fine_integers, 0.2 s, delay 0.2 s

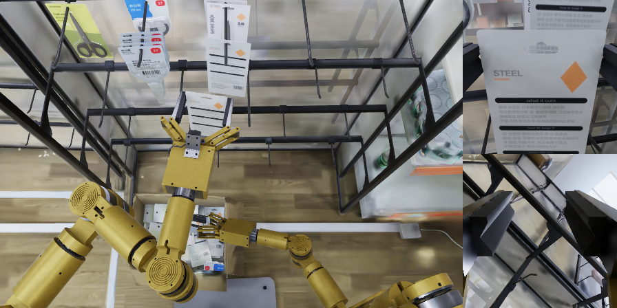R 328 99 599, 28 93 -24, -61 36 70, 44. L 483 -11 1148, 97 -21 -16, -21 -98 0, 87. Camera 68 -50 1909, 35 -1 -94, -5 -100 -1
32767,9900,59876,-4831,20169,14067,4358,48267,-1063,114800,22784,-2466,19486,8720

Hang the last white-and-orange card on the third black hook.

32770,9898,59865,-4833,20169,14068,4478,48608,-5234,124707,23066,-2434,19209,7423
